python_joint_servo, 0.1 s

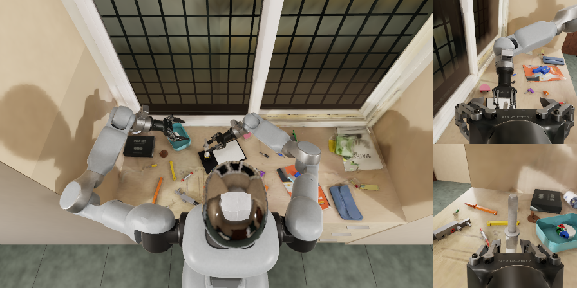R joints -1 72 -58 52 45 7 -64, 508 108 136, -23 84 -50, 96 27 0, 35. L joints 22 -22 9 -90 -46 27 71, 490 185 344, 15 -85 -51, -97 -22 8, 102. Camera -151 26 1309, 50 2 -86, 0 -100 -2
right.servo_j([-0.020, 1.259, -1.013, 0.916, 0.787, 0.114, -1.113])
right.gripper.move(0.035)
left.servo_j([0.383, -0.387, 0.151, -1.573, -0.805, 0.466, 1.247])
left.gripper.move(0.102)

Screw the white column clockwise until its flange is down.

right.servo_j([-0.019, 1.267, -1.015, 0.901, 0.789, 0.118, -1.118])
right.gripper.move(0.026)
